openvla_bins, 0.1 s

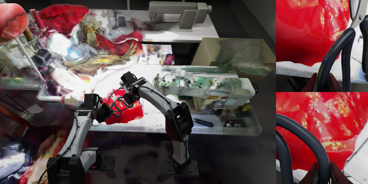R -45 47 913, -20 31 93, 80 -50 34, 15. L -153 119 873, 46 7 88, 67 -68 -30, 14. Camera 917, 2 -56 -83

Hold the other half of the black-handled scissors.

128 126 130 128 124 123 0 126 127 129 128 131 134 2
